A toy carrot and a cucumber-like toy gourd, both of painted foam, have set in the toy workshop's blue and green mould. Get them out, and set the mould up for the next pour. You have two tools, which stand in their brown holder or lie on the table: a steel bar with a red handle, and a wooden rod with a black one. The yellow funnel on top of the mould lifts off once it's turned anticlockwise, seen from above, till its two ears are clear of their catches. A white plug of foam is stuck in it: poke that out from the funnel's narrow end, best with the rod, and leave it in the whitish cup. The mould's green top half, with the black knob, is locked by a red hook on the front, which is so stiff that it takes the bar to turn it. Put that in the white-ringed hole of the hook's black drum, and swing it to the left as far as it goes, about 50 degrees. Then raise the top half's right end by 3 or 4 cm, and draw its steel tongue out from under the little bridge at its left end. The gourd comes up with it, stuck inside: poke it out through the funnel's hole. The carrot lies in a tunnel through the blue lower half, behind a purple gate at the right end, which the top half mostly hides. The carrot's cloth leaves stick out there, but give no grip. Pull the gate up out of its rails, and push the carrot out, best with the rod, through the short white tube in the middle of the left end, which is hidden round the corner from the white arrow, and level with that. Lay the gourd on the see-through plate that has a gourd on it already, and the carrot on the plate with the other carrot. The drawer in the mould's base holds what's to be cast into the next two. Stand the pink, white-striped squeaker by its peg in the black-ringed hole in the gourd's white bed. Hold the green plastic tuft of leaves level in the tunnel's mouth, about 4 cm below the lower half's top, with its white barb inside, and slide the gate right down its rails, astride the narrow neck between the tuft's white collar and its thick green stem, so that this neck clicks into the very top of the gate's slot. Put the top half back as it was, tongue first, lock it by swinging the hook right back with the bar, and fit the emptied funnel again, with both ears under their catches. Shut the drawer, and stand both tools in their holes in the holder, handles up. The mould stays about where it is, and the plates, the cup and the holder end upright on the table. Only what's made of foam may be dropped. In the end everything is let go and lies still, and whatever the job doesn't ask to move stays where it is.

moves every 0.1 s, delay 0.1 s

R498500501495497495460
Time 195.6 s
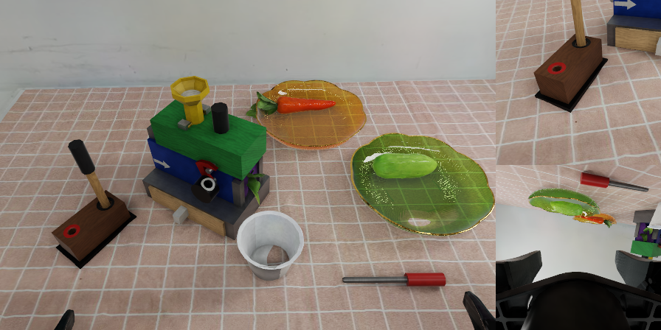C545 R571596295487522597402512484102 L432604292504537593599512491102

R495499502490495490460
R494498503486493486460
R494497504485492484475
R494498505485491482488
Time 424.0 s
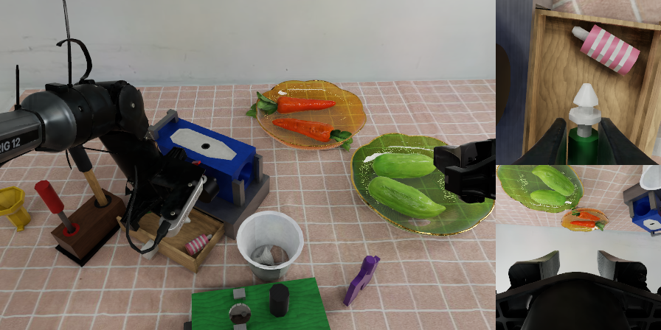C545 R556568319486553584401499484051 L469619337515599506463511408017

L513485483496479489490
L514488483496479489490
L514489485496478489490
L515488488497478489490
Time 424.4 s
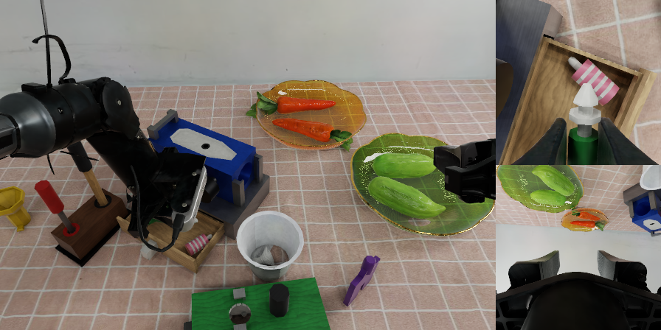C545 R556568319486553584401499484051 L472615332524597505485508401017

L516487490496478488490
L516487492496479488490
L517487494495479488490
L517486496495479488490
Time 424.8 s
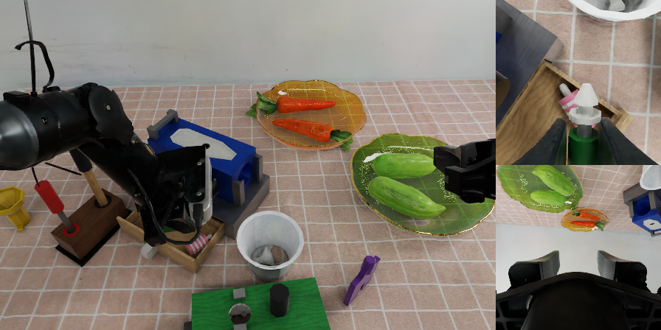C545 R556568319486553584401499484051 L477612329534594506510503401017

L518486498494479488490
L519485500494479488490
L519485501493479488490
L520484502492480488490
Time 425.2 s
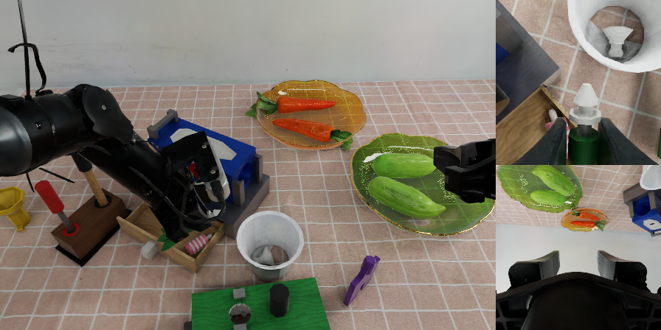C545 R556568319486553584401499484051 L482609328543590508532493405017

L520483503492480488490
L520482504492480488490
L520480506492481487490
L520479507492481487490
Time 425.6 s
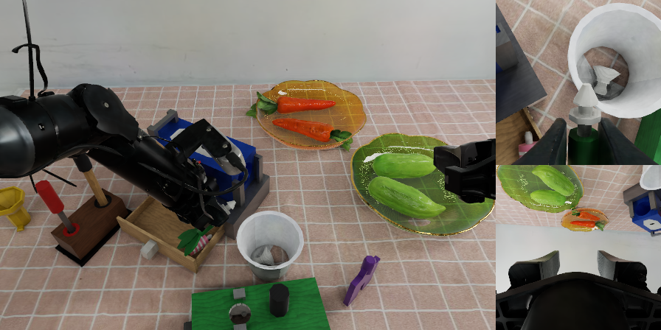C545 R556568319486553584401499484051 L488606328552585509550478416017

L520478507491481487490
L519478507491481487490
L519478507490482487490
L519478507490482487490
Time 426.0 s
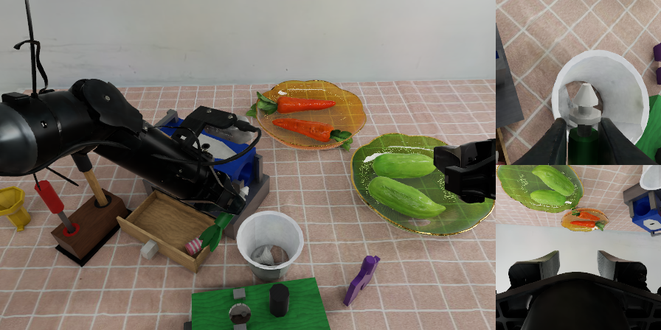C545 R556568319486553584401499484051 L494602329560579511562462431017

L519477507490483487490
L519478508489483487490
L519477509488483487490
L519478511488483487490
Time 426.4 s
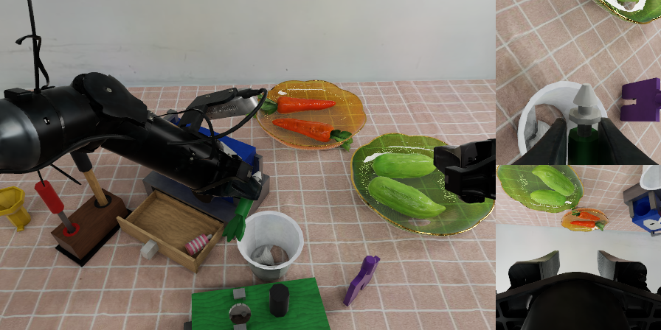C545 R556568319486553584401499484051 L500596331568572513567446449017

L520479512487484487490
L521479513487484487490
L522479515486484486490
R489492506497499504483 L524478516486485486490
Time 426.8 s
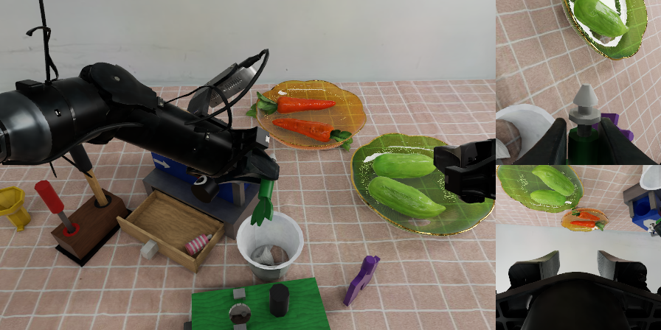C545 R556568319486553584401499484051 L507591334575565515566431471017

R478484512494499508483 L525478517486486487490
R480486509495499507492 L517484512491490491490
R475492511493497508500 L517483512490490491490
R470495514491497510500 L520482514489490489490
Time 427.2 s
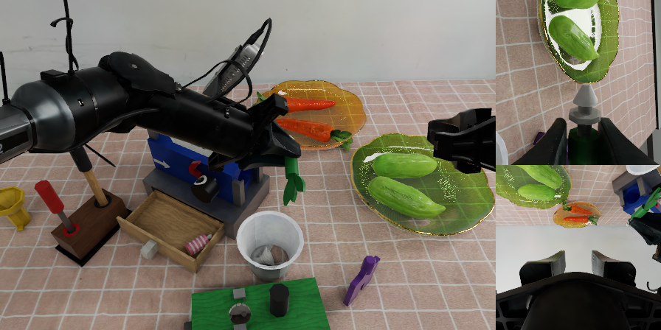C545 R550562321481554582402490484035 L514587338580558517560420491017

R476496511493497508500 L516485512491492491490
R474500512493497509500 L518484512490491491490
R472503515493497510500 L520482513489491490490
R476503513494498508500 L516484511491492491490
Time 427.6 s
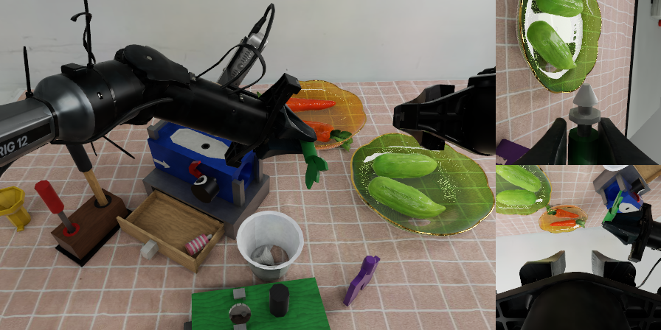C545 R541561325473558577404478482035 L519583341583552518552415506017

R479509513495498507500 L515485510491493491490
R482513512496498507500 L514485509492493492490
R482515511497498507500 L515485509492493492490
R486513509498499505500 L512487507494495494490
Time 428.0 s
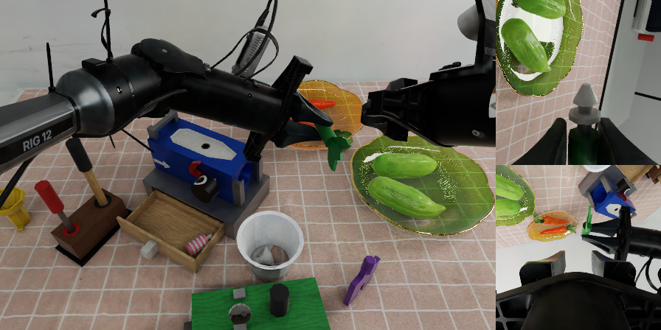C545 R535563329466560573407469482035 L525580344586547519543412520017

R490514508499499503500 L507490505497497496490
R493514508 L503492503499498498490
R494514508 L501493502
R495513507 L501494502
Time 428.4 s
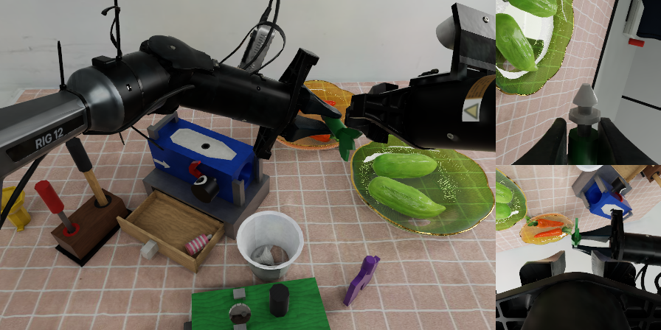C545 R532566331464559572408466481035 L527579345587545520540412526017

R496512507498500501500 L500494502
R496512507 L500494502
R496512507 L500494502
R497510505 L500494502
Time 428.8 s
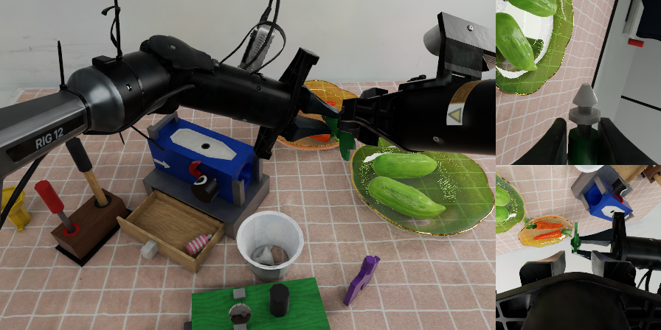C545 R530569333463559572408465482035 L527579345587545520540412526017

R499508504 L500494502
R500506502 L500495502
R500505502 L500496501
R500506502 L500497500
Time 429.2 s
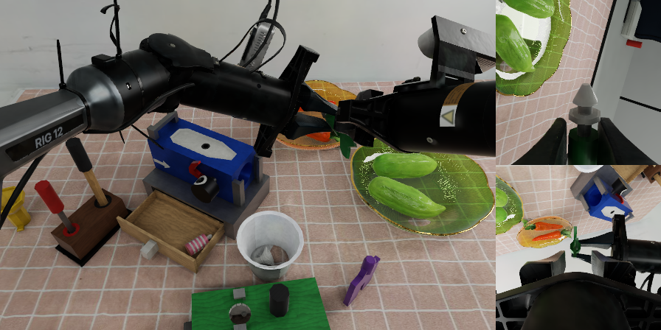C545 R530569333463559572408465482035 L527578345587545520539412526017

R500506502
R500506502
R500506502
R500506502
R500504501
R500502501
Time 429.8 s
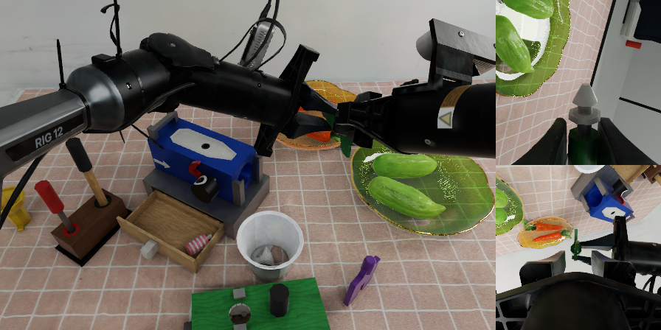C545 R530570334463560571408465482035 L527578345587544521539412526017

hold
hold
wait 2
R497504505501501500500
R495507509
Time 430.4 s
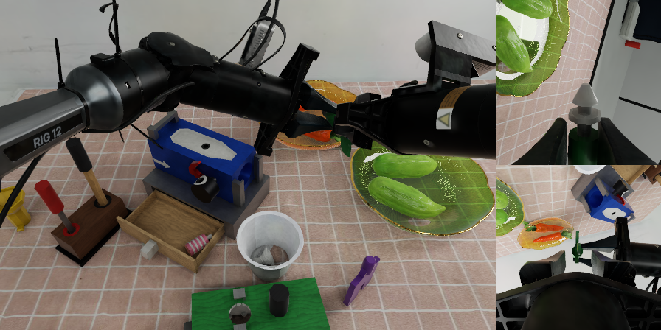C545 R530571334463560571408465482035 L527577345587544521539411526017

R494509511
R495507507
R495505505
R496504505
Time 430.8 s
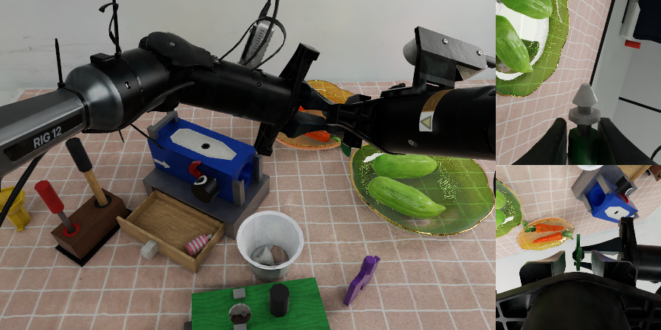C545 R529574337464559572408464484035 L527577345587544521539411526017

R496504506
R495504506501500500500
R495503506
R495502505
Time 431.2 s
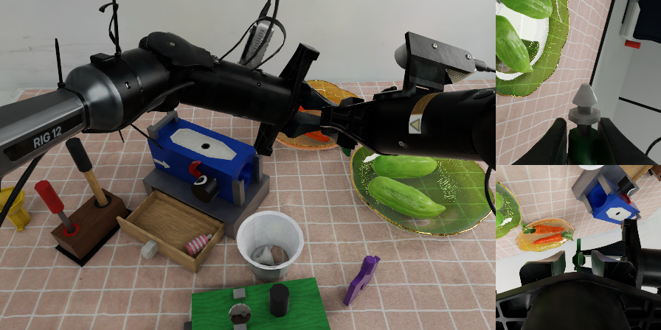C545 R528576339464560572408464484035 L527577345587544521539411526017

R496501503
R497499501
R498498501
R498498500
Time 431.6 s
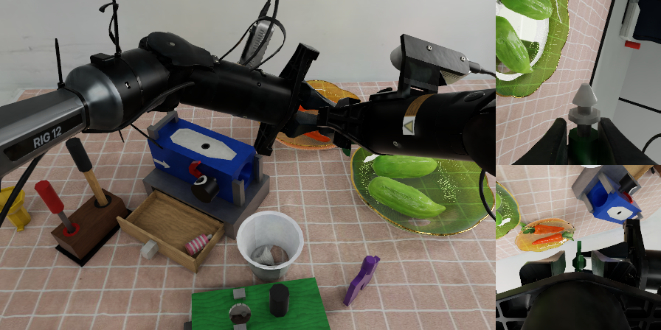C545 R527577340465559572408464484035 L527577345587544521539411526017

R498498500
R498498500
R498498500
R498498500
R498498500
R498498500
R498498500
R498498500
R498498500
R498498500
R498498500
R498498500
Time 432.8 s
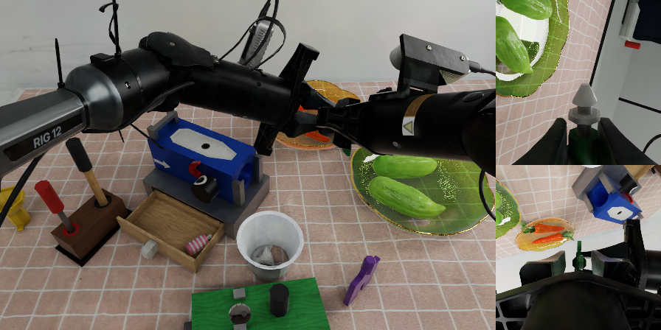C545 R527577340465559572408465484034 L527577345587544521539411526017

R498498500
R498499500
R499499500500500501465
R499499500500500501465
R500499500500501500482
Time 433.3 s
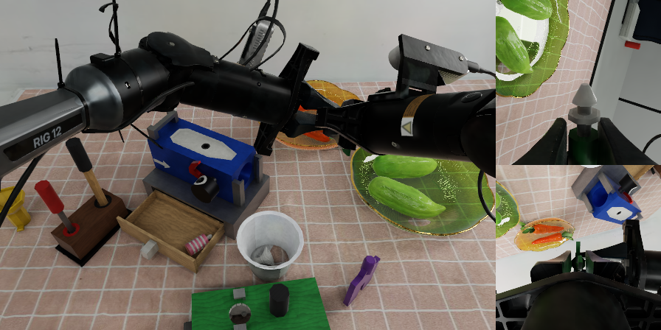C545 R527577340465559572408465484017 L527577345587544521539411526017

R500498500500501500484
R500499500500500500484
R500499500500500500484
hold
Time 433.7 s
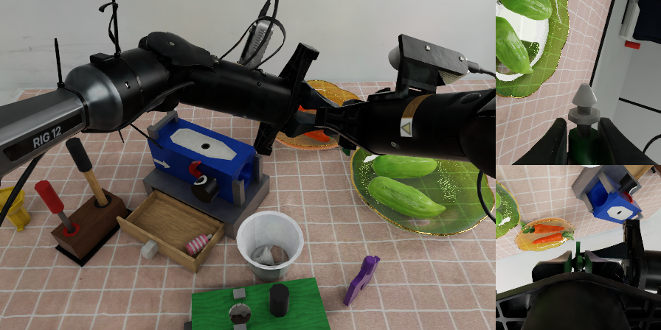C545 R527576340465559573408465484016 L527577345587544521539411525017

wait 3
L500501500500500500520
L500501500500500500520
L500501500500500500515
hold
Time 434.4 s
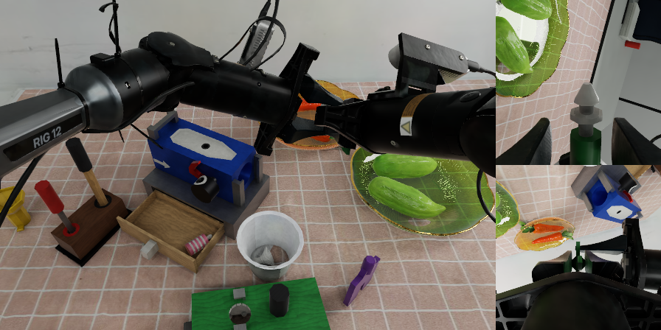C545 R527576340465559573408465484016 L527577345587544521539411525035

hold
hold
hold
L486494497
L473488494
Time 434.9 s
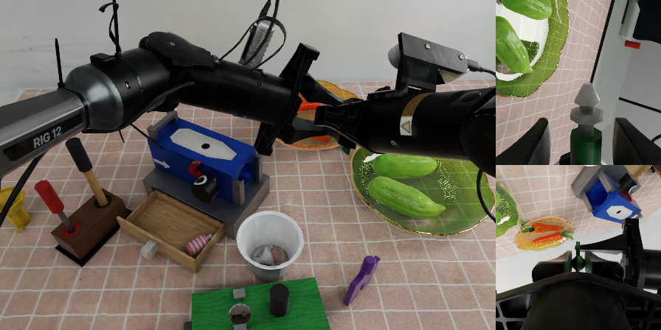C545 R527576340465559573408465484016 L527577345587544521539411525035

L476489495
L472489491501501502500
L470490485502503506500
L471492484502503507500
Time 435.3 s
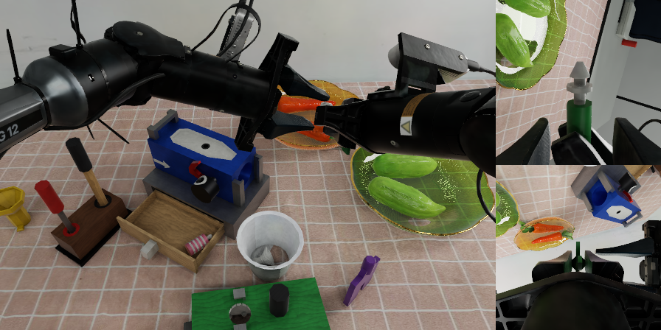C545 R527576340465559573408465484016 L520572342587544521539411524035

L470503484505505511500
L469515483506507516500
L468528484507510520500
L469534486508511521500
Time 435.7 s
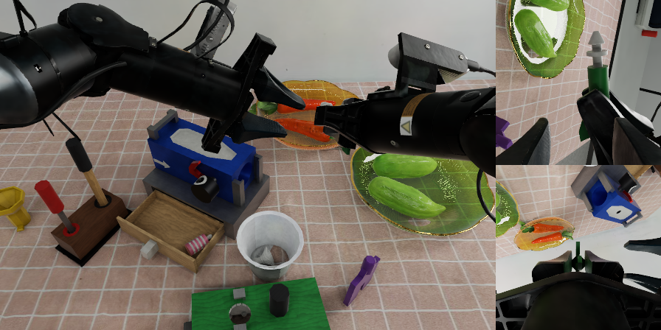C545 R527576340465559573408465484016 L511572336583553518550415516035

L470538489508511521500
L470538491508512521500
L469538492507512521500
L467537492506513521500
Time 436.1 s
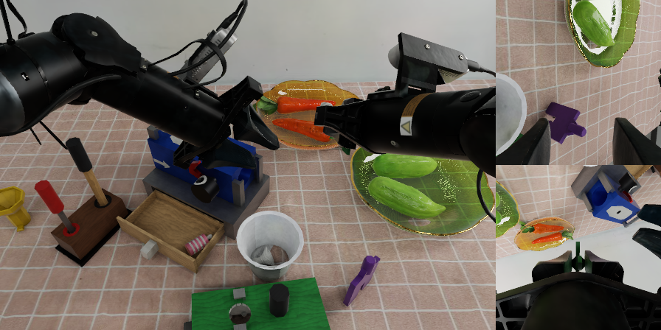C545 R527576340465559573408465484016 L502582332572568513569428500035

L466538492506513520500
L466538493505513520500
L466539495505514520500
L465539497504514520500
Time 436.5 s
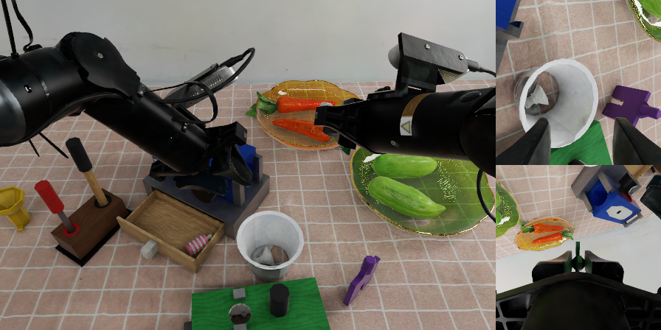C545 R527576340465559573408465484016 L493593329558581508581444484035

L474528499502509514500
L474531500501510515500
L472535500501511516500
L477529500500509513500
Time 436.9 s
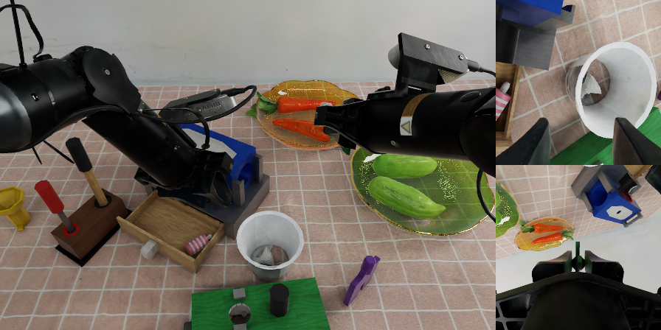C545 R527576340465559573408465484016 L486601329545589506586459470035

L475531499499510514500
L473532499499511515500
L477528499499509513500
L479527500499508511500
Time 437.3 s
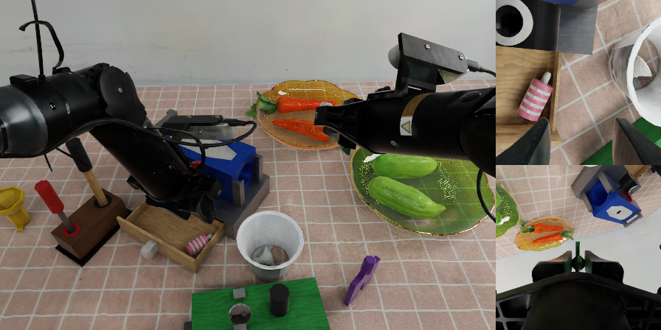C545 R527576340465559573408465484016 L479609328533595502587471459035

L482526500499507509500
L484525500499506508500
L486523501500505507500
L489520503500502505500
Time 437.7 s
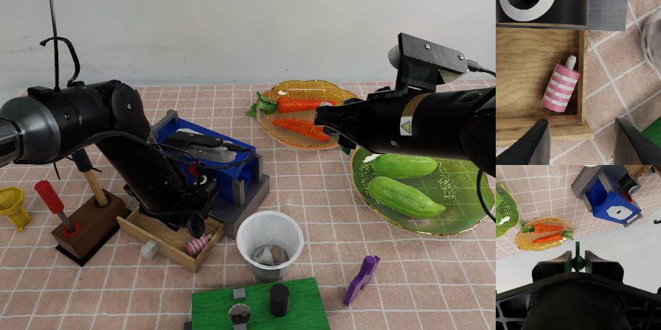C545 R527576340465559573408465484016 L475615327525597499585478452035

L492517503500501503500
L494516503
L495516503
L495516503
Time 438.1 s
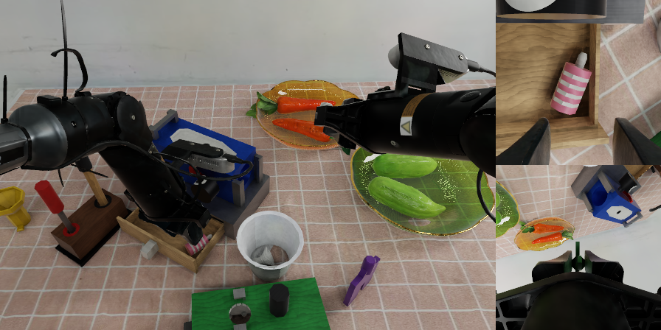C545 R527576340465559573408465484016 L474619327523597498584480450035

L495516503
L496513503
L496510503
L496508502
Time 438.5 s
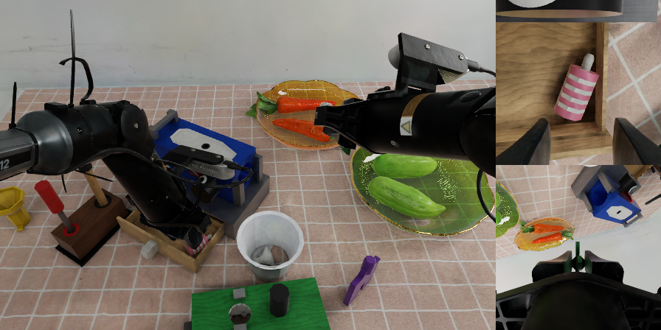C545 R527576340465559573408465484016 L473622327522598499584480450035

L496507502
L496506502
L497506502
L497506502
L497506502
L497506502
L497506502
L497505502
L497503501
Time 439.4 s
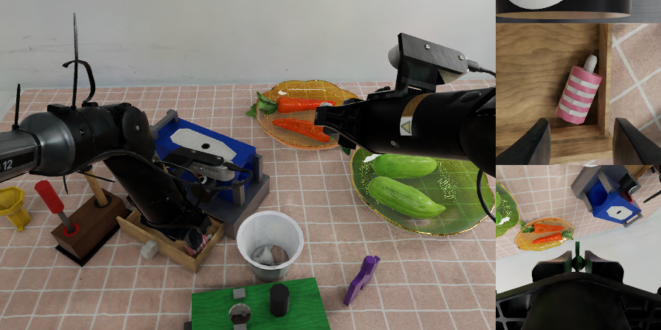C545 R527576340465559573408465484016 L473623328522598499584481450035

L498502501
L498501501
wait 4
L499504501500502501500
L499507502500504501500
L498508503501506501500
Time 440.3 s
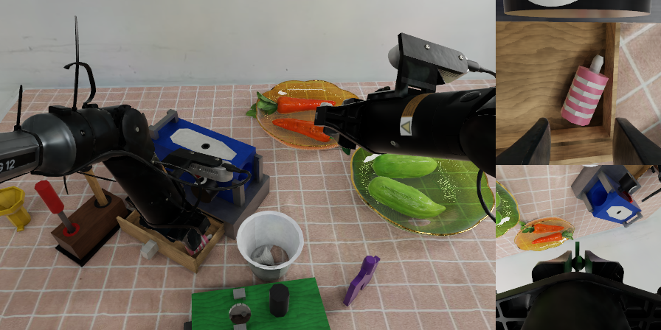C545 R527576340465559573408465484016 L473624328521598498584481450035

L498508504501507500500
L499508503501505500500
L500508502
L501508501
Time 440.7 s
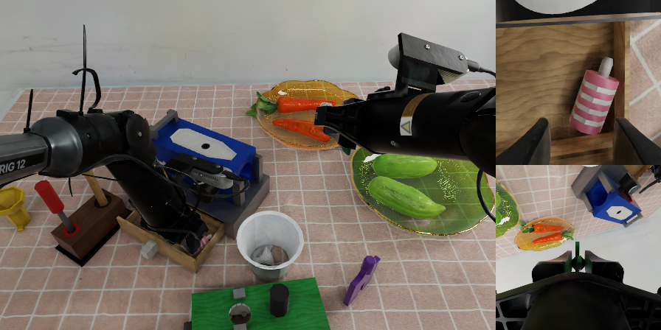C545 R527576340465559573408465484016 L472627329520598497582481445035

L501508500
L501506503505504499500
L501503506510508499500
L500502508514512498500
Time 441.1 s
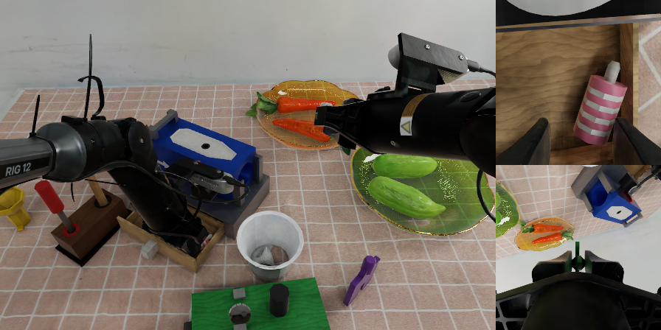C545 R527576340465559573408465484016 L472629329521598499580482443036

L500502509516513499500
L500502509516511498500
L500501509515509497500
L500502508513507496500
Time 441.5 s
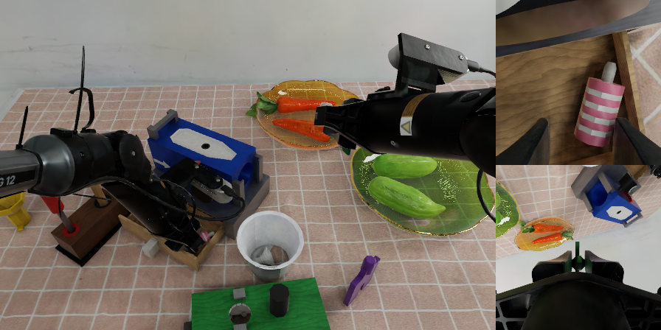C545 R527576340465559573408465484016 L473629332525596512572490431036

L500502507512506495500
L500502506511506495500
L500500505511507495500
L501498505511507494500
